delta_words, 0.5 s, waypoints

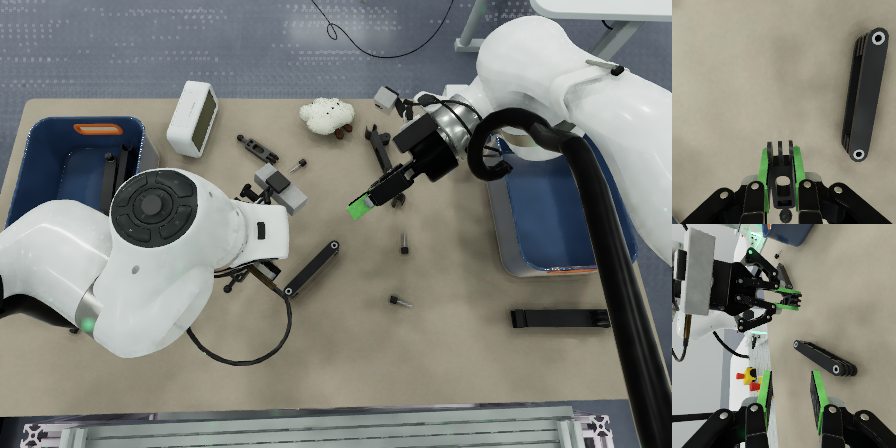R 53 587 233, -78 39 -48, 13 86 49, 39. L -116 648 172, 6 98 17, 78 6 -62, 22. Camera 717, 3 94 33, 100 -3 0

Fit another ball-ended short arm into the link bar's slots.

R up 1 tipaway 0 close 1 L right 44 up 24 away 22 tipaway 5 ccw 48 tipright 14 close 21
